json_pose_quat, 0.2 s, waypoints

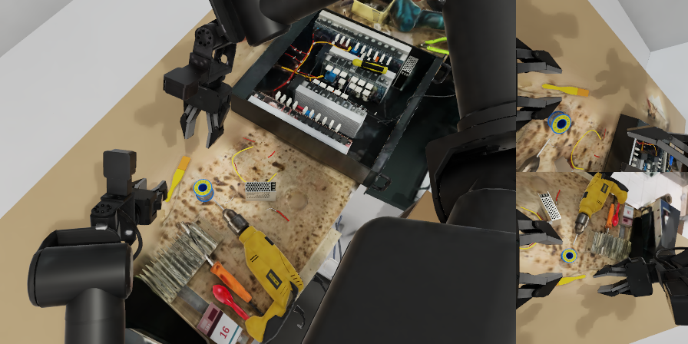R 458 -218 198, -7 54 -84, 99 12 0, 44. L 506 -89 122, 31 -63 -71, -90 -44 -1, 37. Camera 152 30 819, 23 -36 -91, -84 -55 0
{"right": {"position": [0.458, -0.218, 0.198], "rotation": [0.211, -0.635, -0.719, -0.188], "gripper": 0.044}, "left": {"position": [0.506, -0.089, 0.122], "rotation": [0.200, 0.783, -0.491, 0.327], "gripper": 0.037}}

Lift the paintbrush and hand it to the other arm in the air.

{"right": {"rotation": [0.212, -0.635, -0.718, -0.189], "gripper": 0.045}, "left": {"position": [0.511, -0.101, 0.079], "rotation": [0.208, 0.756, -0.543, 0.299], "gripper": 0.036}}
